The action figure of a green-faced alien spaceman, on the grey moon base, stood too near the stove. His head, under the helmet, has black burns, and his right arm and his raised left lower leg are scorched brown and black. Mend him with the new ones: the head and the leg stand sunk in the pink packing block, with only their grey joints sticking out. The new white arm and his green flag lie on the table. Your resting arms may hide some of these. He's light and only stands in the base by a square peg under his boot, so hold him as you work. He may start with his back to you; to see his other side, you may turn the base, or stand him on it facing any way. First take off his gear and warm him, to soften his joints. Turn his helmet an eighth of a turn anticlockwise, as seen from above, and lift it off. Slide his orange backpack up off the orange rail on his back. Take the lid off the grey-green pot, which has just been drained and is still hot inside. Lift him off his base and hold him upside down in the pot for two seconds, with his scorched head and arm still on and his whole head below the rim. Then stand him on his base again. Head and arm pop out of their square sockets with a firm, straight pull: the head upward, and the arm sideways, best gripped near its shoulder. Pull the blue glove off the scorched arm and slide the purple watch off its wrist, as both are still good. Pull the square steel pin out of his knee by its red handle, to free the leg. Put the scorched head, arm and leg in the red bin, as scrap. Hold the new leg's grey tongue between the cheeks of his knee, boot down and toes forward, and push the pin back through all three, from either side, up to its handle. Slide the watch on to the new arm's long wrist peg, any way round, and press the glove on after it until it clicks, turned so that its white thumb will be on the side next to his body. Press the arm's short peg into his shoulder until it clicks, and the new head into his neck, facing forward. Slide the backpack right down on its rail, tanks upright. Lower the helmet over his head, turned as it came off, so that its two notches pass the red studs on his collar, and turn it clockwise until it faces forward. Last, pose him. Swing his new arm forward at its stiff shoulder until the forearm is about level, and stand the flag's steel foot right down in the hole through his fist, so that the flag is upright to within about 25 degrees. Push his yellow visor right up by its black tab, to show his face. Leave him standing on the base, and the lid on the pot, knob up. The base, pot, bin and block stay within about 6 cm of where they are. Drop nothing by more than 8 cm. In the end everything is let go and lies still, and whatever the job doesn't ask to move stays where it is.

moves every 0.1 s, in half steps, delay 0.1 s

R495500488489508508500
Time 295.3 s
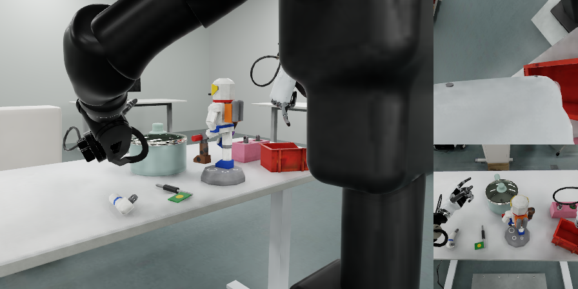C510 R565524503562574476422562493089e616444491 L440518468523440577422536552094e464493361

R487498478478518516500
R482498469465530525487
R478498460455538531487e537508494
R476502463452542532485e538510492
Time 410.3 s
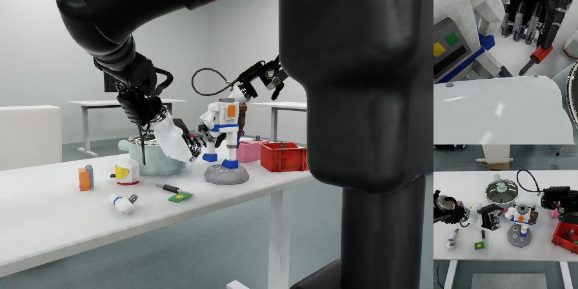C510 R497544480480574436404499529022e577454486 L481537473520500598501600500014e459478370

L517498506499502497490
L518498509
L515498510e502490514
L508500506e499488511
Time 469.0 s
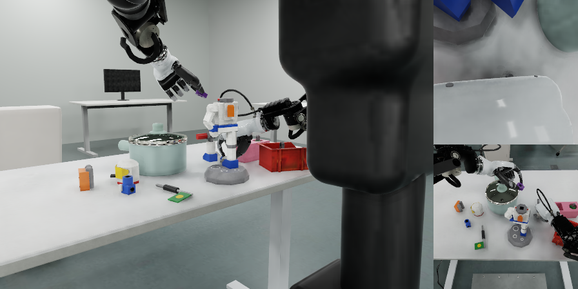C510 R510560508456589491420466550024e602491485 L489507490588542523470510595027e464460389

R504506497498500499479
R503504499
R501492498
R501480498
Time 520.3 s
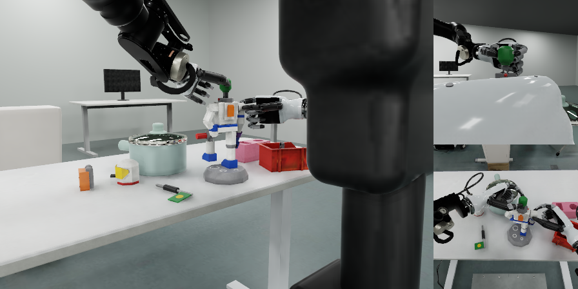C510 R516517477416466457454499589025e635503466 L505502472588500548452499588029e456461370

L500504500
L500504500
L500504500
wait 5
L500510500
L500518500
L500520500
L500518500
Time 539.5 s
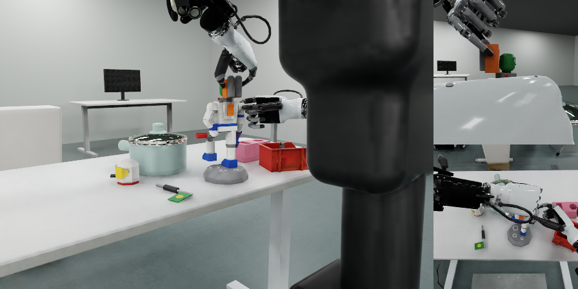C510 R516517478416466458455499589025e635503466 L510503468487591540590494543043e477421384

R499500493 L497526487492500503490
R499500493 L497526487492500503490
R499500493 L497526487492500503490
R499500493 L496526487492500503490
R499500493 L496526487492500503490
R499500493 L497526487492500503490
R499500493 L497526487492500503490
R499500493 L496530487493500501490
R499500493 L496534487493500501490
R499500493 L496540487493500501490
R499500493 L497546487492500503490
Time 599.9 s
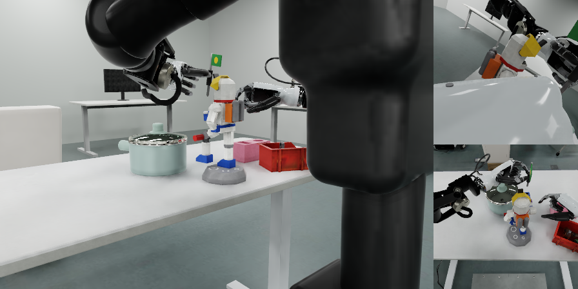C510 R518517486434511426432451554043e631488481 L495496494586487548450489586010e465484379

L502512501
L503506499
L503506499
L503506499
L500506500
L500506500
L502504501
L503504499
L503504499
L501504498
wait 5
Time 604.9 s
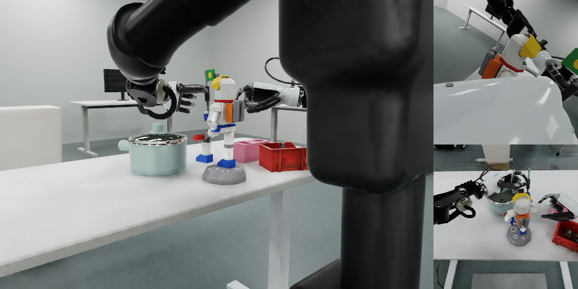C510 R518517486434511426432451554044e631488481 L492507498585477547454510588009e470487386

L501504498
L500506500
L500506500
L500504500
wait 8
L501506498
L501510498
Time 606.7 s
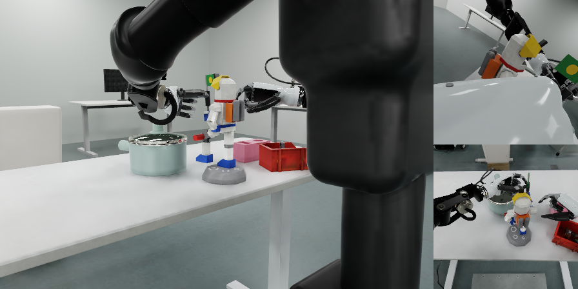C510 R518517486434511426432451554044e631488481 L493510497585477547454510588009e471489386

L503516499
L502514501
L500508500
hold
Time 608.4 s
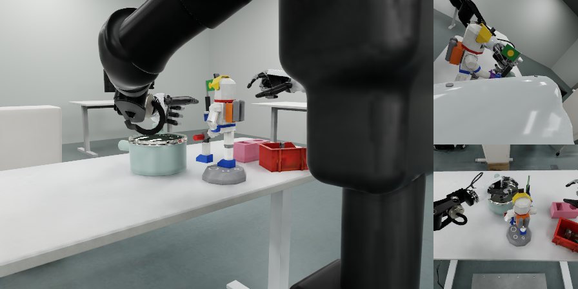C510 R528508508409511460460450577044e642484477 L482514490581477554447510584030e468490377

Re506524483 L414474422500462500500
R503516495 L417476429498464499500
R501508498 L427480436498468499500
L449484454500478500500
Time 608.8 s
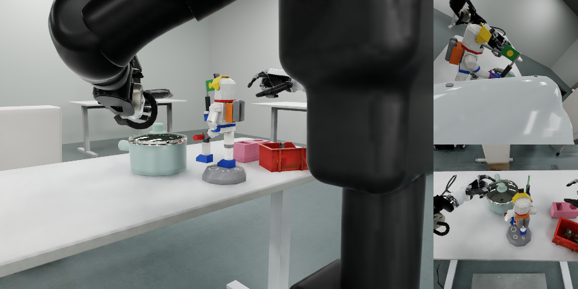C510 R528507508409511460461450577044e642487475 L465509476564477573427510567030e461488358

Re502516487 L468492470500486500500
Re502516487 L485494486500494500500
R502512496 L494498495e495488497
R503508499
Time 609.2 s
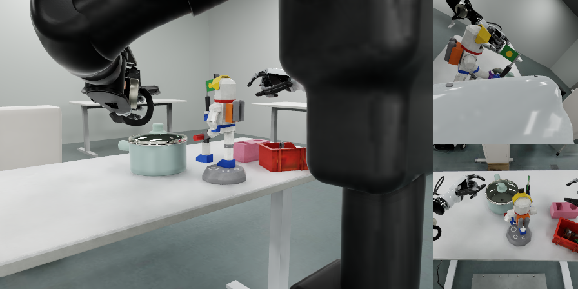C510 R528507509409511460461449577044e643488474 L460508470558477578421510561030e460486351

R502504501 L499496502
L497494501
L497496501
hold
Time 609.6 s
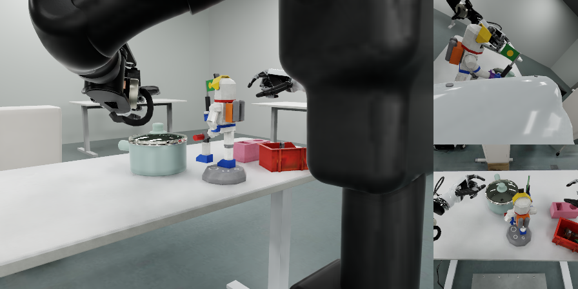C510 R528507508409511460461450577044e643488474 L460507470558477578421510561030e460485351

hold
hold
hold
hold
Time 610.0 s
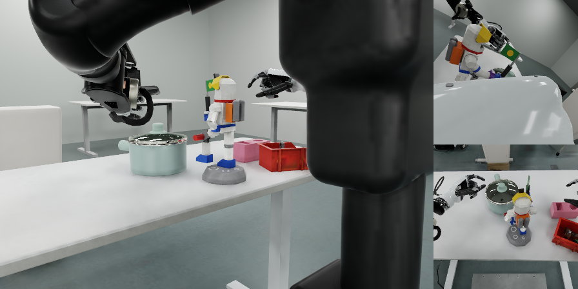C510 R528507508409511460460450577044e643488474 L460507470558477578421510561030e460485351

hold
hold
hold
hold
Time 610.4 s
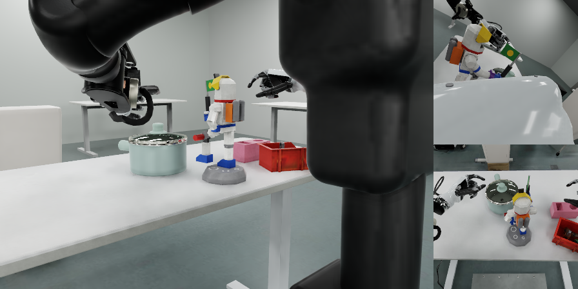C510 R528507508409511460460450577044e643488474 L460507470558477578421510561030e460485352

hold
hold
hold
hold
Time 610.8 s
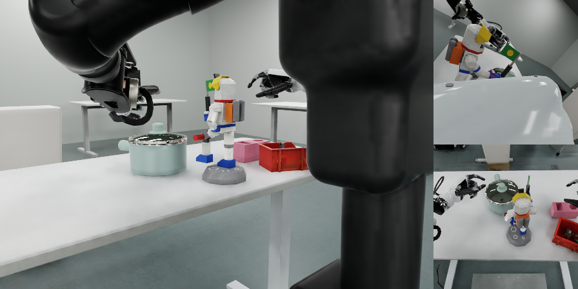C510 R528507508409511460460450577044e643488474 L460507470558477578421510561030e460485352

done
